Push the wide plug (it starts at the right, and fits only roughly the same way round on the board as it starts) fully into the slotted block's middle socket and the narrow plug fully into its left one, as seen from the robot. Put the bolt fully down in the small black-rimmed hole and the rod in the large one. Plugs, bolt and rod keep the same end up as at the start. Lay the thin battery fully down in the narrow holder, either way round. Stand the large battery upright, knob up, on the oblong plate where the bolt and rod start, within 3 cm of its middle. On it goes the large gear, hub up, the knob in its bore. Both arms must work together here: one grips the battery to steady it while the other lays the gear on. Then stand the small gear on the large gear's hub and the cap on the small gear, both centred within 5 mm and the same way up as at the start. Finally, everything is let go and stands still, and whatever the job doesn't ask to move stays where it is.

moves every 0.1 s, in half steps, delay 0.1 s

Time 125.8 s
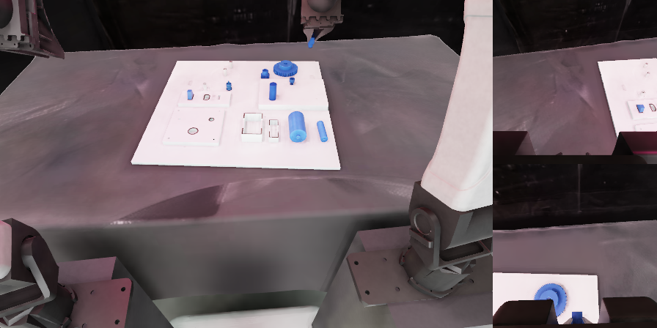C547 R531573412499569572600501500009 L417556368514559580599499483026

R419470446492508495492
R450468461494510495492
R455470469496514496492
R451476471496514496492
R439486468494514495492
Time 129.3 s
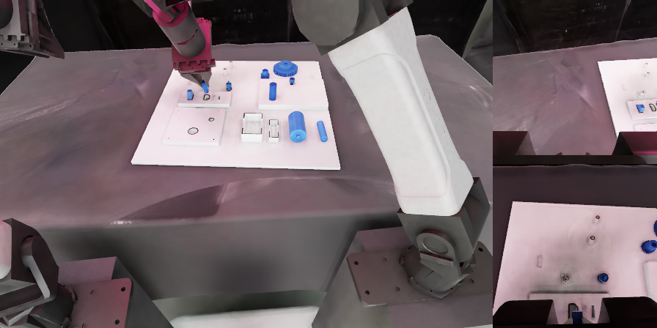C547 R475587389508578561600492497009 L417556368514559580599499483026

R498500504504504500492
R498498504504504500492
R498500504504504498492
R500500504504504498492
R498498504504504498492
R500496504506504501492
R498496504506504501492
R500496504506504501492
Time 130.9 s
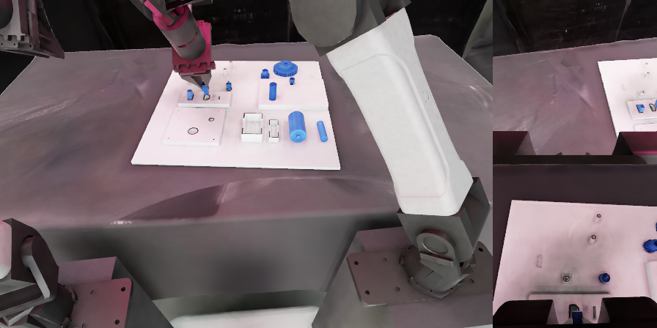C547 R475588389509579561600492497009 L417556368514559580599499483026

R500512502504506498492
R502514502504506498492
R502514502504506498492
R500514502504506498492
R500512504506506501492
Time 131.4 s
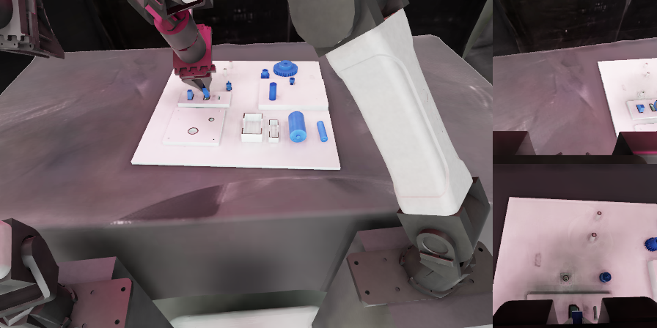C547 R475590389509579561600492496009 L417556368514559580599499483026

R500512504506506501492
R502508504506506499492
R500502502504506498492
R502502500504504498492
R502502502504504498492
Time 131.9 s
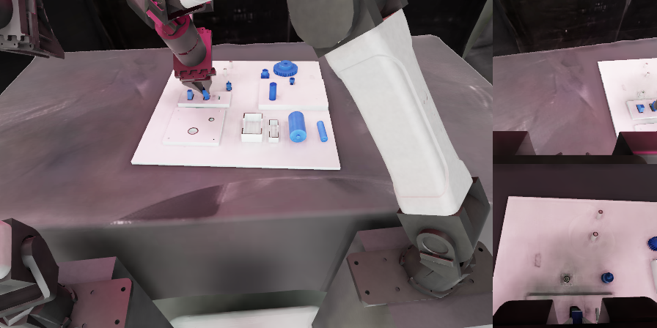C547 R474592390509578562600492496009 L417556368514559580599499483026

R502502502504504498492
R502502500502504498492
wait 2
R498502500
R496502500502502500492
R496502502
R492502503502500502492
R492504503
R494504503
R494502501
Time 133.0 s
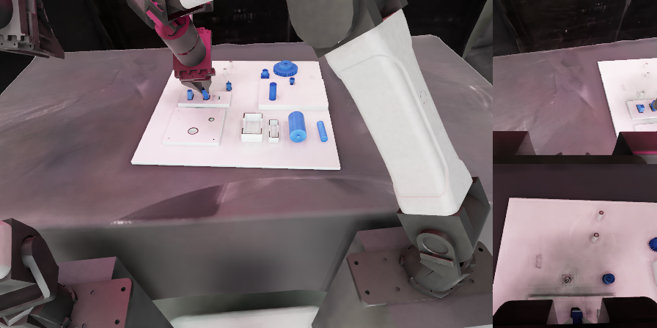C547 R474592390508578562600493496009 L417556368514559580599499483026

R494502499
R494502499
R496502500
R496502500
R494502499
R494502499
R496502500
R496502500
R496502500
R494502499
R496504504
R497504508
R499504510502502502492
R497506512
R497506512
R497506512
R497504510
R495498508
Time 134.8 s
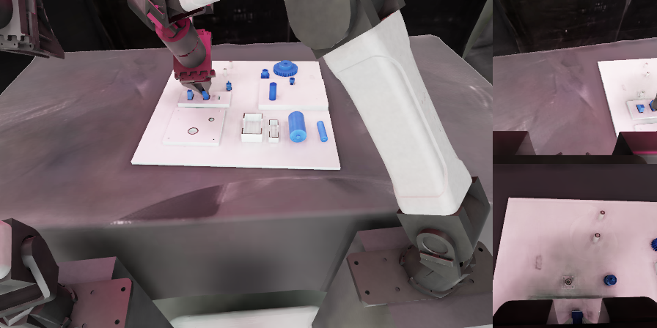C547 R474593391509578562600493495009 L417556368514559580599499483026

R495494508
R495494510
R495494510
R495494510
R495494510
R495494510
R495492508
R495492508
R495492508
R498494504
R500494500500500500492
R500494500500500500520
R500494500500500500520
R500494500500500500518
R500494500
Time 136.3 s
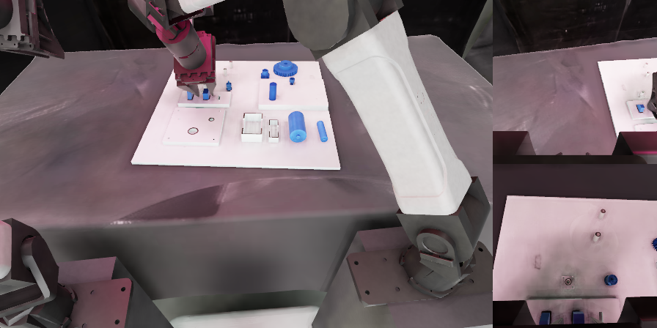C547 R474594391509578562600493495028 L417556368514559580599499483026

R500494500
R500494500
R500494500
hold
R504474496500500500500
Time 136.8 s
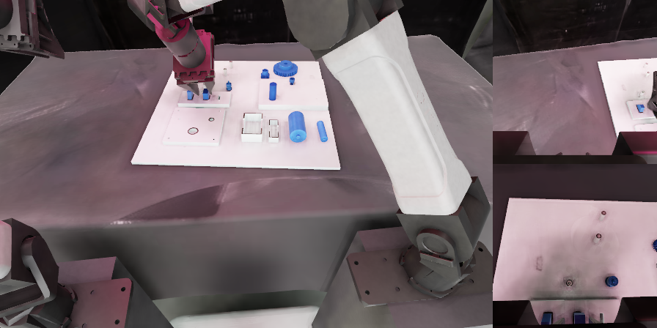C547 R474593391508578562600493495027 L417556368514559580599499483026

R504450496502500502500
R507404495506500505500
R509366491507500507500
R539368490504494504500
R567376489502490504500
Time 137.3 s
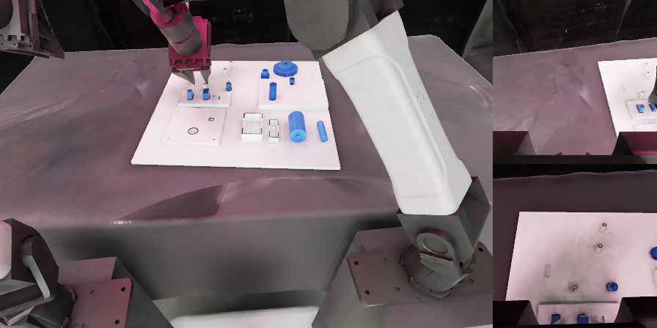C547 R472585393506576564600496495027 L417556368514559580599499483026

R584400486498486502500
R598436486492482497500
R596470484488478495500
R592488481486474495500
R560486484492476499500
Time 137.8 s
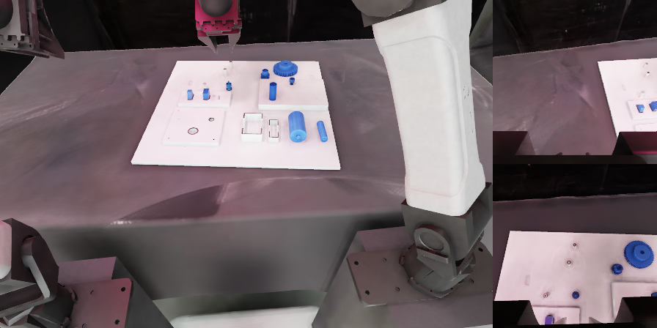C547 R488571394502578563600497500027 L417556368514559580599499483026

R555472490496474504500
R557464492499472506500
R571462491497472506500
R557464492500478504500
R559466494500476504500
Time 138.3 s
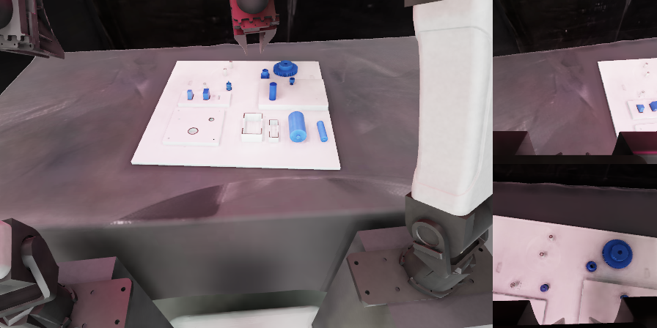C547 R504571395496582557599497511027 L417556368514559580599499483026

R560474488498472504500
R572476483496470504500
R556474486498476504500
R557488490498476502500
R550504487494474501500
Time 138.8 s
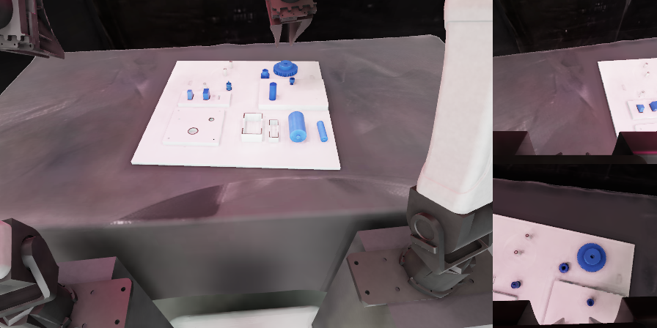C547 R519569398490584554598499520027 L417556368514559580599499483026

R536510482494476501500
R522520486496482502500
R505530488498488500500
R493534491498490500500
R491532493498492500500
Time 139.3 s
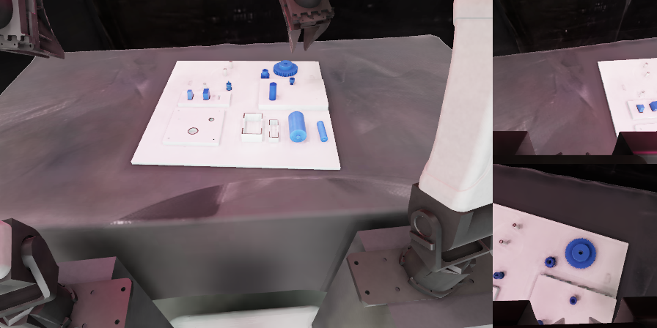C547 R525573398487586549596499527027 L417556368514559580599499483026

R490532495498494500500
R493538493496494500500
R493542489494494499500
R493542489494494499500
R493538489494496499500
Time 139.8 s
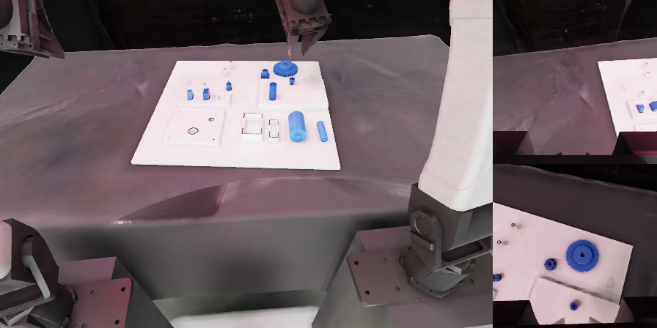C547 R524577399486586550596500528027 L417556368514559580599499483026

R493536489496496500500
R495534489496496500500
R495530487496496500500
R495524487496496500500
R493520485496496500500
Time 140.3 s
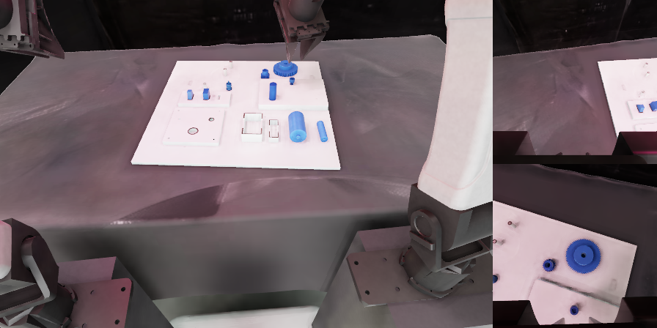C547 R524579400486586550596500528027 L417556368514559580599499483026

R494520483494496499500
R496520483494496499500
R496520483494496499500
R496518483494496499500
R496518483494496499500
R496518483494496499500
R496518483494496499500
R496516483496496500500
R498516484
R499512488
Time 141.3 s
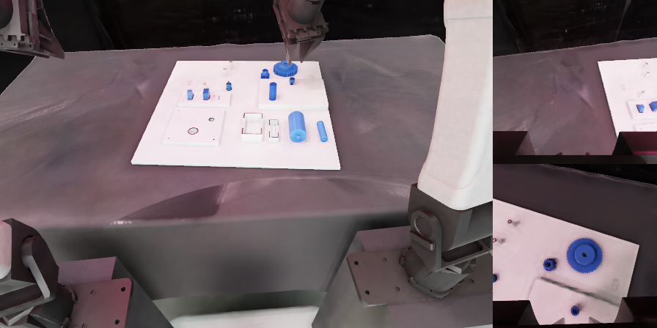C547 R524582399485587548596500529027 L417556368514559580599499483026

R497504494
R496500496
R496502496
R496500496
R496500496
R496502496
R496500496
R496500496
R496502496
R496500496
R494514495
R494526497500496500500
R492536497
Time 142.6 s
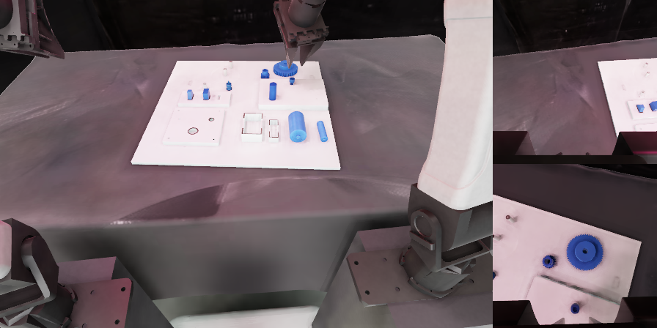C547 R524582399485587548596500529027 L417556368514559580599499483026

R492538499
R492532499
R490522499
R492516501
R492514501
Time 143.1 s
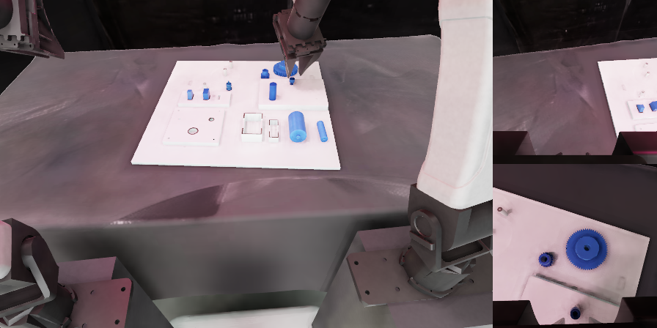C547 R524588399485587547596500530027 L417556368514559580599499483026

R492516499
R492518495
R493518493
R493518493
R492518495
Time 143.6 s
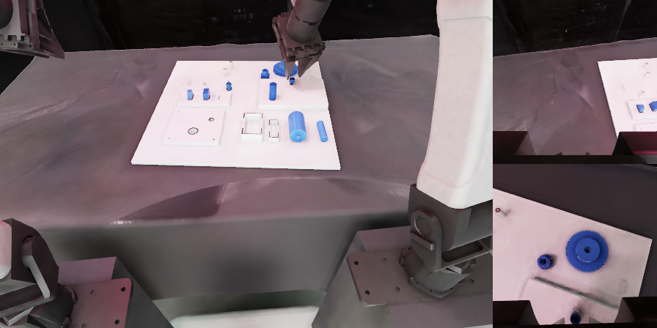C547 R524590399485587548596500530027 L417556368514559580599499483026

R494518495
R496518498
R496514496
R496510496
R496508496
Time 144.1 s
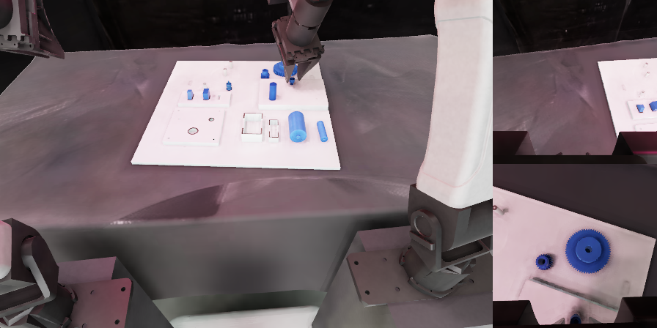C547 R524591399485587548595500530027 L417556368514559580599499483026

R497506494
R497508494
R497508494
R497506494
R497506494
R497506494
R497506494
R497506494
R497506494
R496504496
R496500498
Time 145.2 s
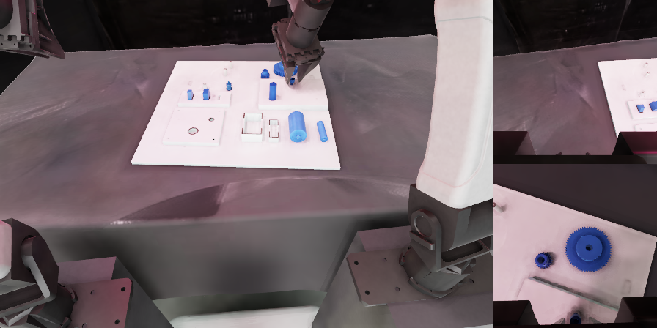C547 R524592399485587547595500530027 L417556368514559580599499483026

R496498500
R496498500
R496498500
R496498500
R496498500
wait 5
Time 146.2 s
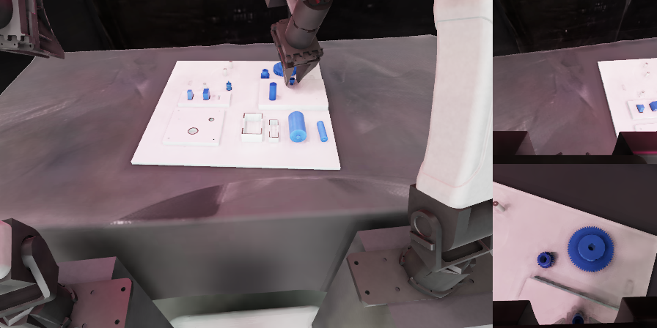C547 R523593399485587547595500531027 L417556368514559580599499483026

hold
R500500500500500500473
R500500500500500500473
R500500500500500500487
R502500500500500500491
R502500500500500500491
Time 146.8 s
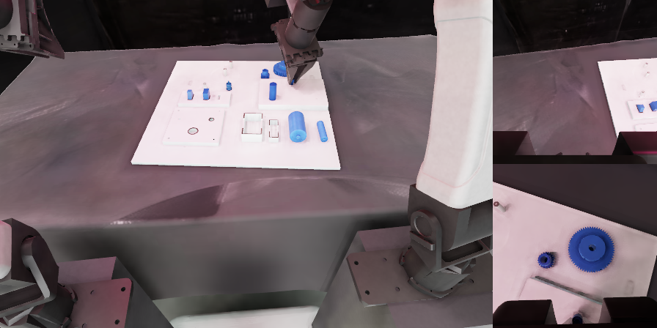C547 R523592399484587547595500531010 L417556368514559580599499483026

R502500500500500500491
R502490500
R502480500
R502470500498500500491
R500460500
R500450500496500500491
R502444500
R502442500496500500491
R502444498
R505424492498500500491
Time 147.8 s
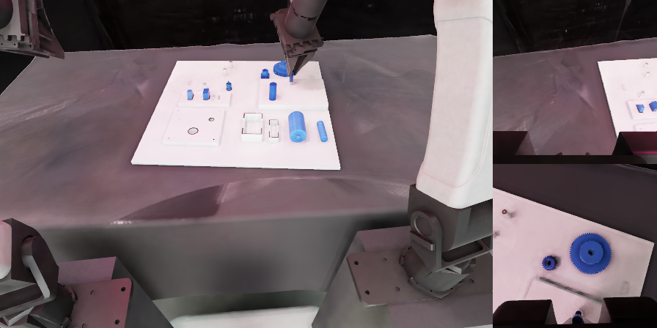C547 R523586400484587547595501531010 L417556368514559580599499483026

R507408487502502500491
R487392469504494500491
R466376454508488501491
R444394440504482500491
R432422437502478498491
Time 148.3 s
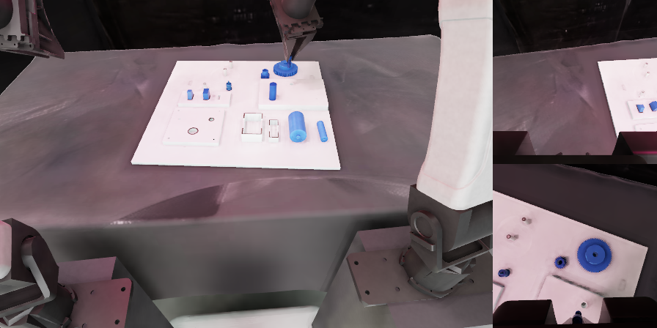C547 R519576398482587547594501535010 L417556368514559580599499483026

R434454433496478496491
R465472448495486493491
R469474451495486493491
R463474452495486493491
R449476445495482493491
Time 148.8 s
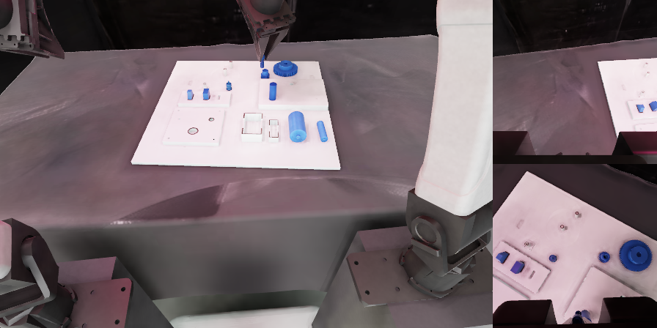C547 R505573388476588542587500549010 L417556368514559580599499483026

R460474456496486496491
R458478458494486495491
R458482458495486493491
R447484452493482493491
R460492462493486493491
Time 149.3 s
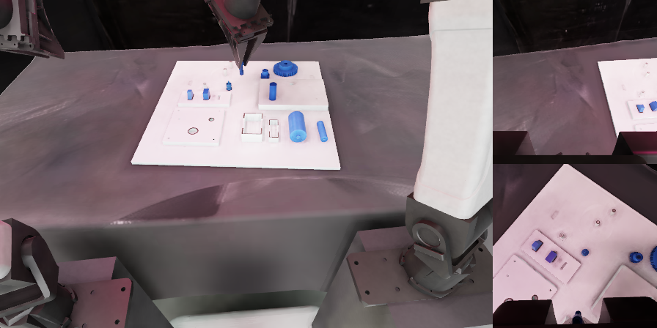C547 R493571380472589537580500560010 L417556368514559580599499483026

R458504458491484491491
R460510456489482489491
R458508458489482489491
R463522464491486491491
R479532474493492493491
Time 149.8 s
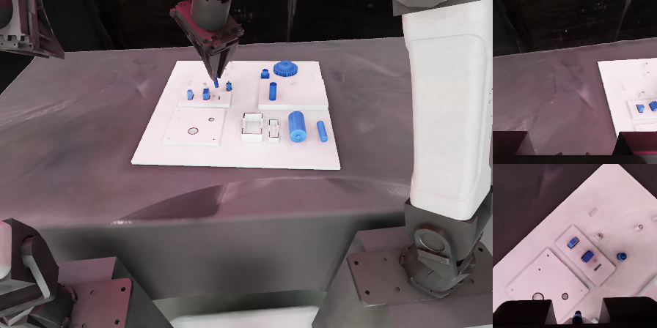C547 R482574372470591530572500570010 L417556368514559580599499483026

R495534487494498495491
R502540496
R502540502
R499536508
R497530510
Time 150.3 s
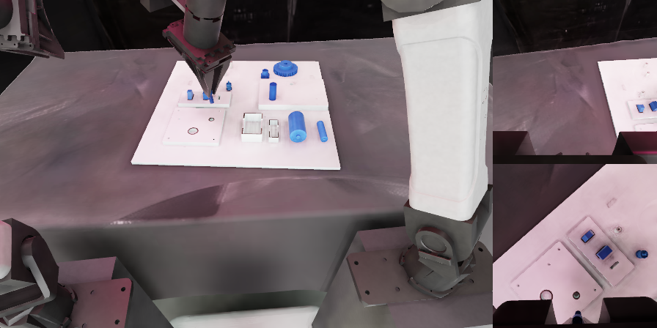C547 R480580368472592526569500572010 L417556368514559580599499483026

R495520510
R497514508
R497512508
R499514506
R502516504
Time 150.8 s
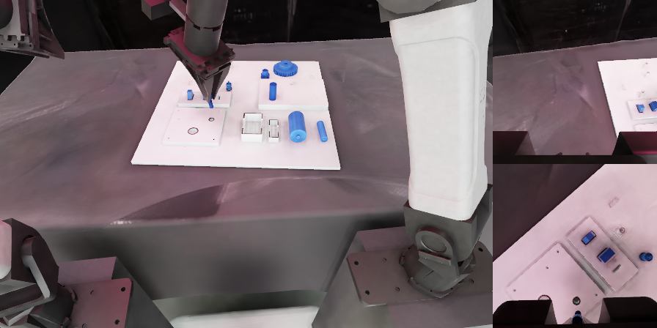C547 R479582369471592527569500572010 L417556368514559580599499483026

R502518504
R502518502
R502518504
R502516504
R502514504
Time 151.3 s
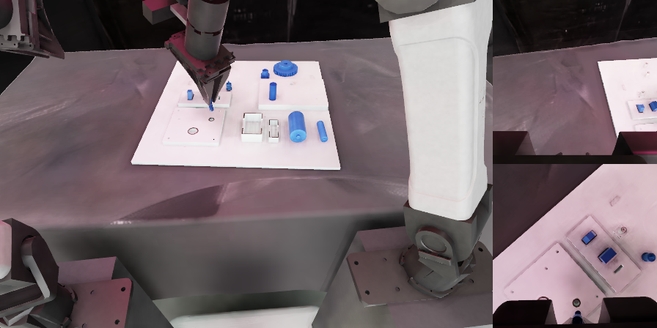C547 R479584369471592527569500572010 L417556368514559580599499483026

R502512504
R502510504
R502508502
R504508502
R504508502
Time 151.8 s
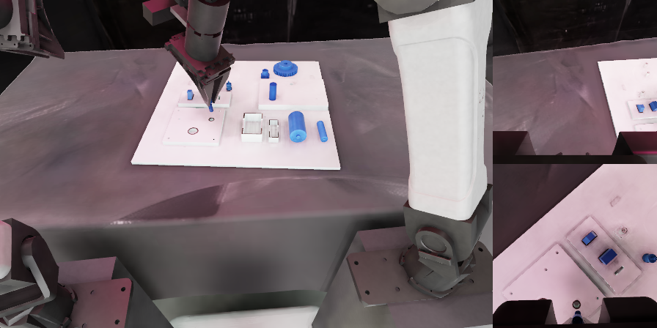C547 R479585369471592527569500572010 L417556368514559580599499483026

R504508502
R504508502
R504508502
R504508502
R504508502
R502506502
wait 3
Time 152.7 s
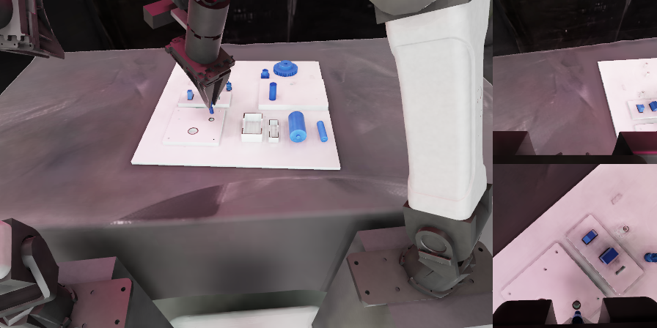C547 R479586369472592526569500572010 L417556368514559580599499483026

hold
R500506500500502504491
R500512498499502508491
R500510498499502508491
R500502502501502508491
R495490510503504508491
R495488510505504509491
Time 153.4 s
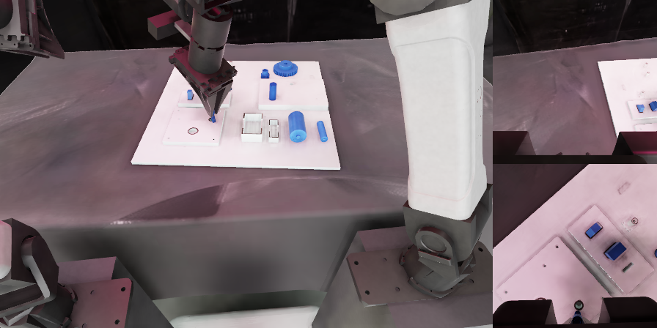C547 R480590368471593525569502572010 L417556368514559580599499483026

R497492508503504506491
R500494504502504504491
R502498502
R504500500
R504504500
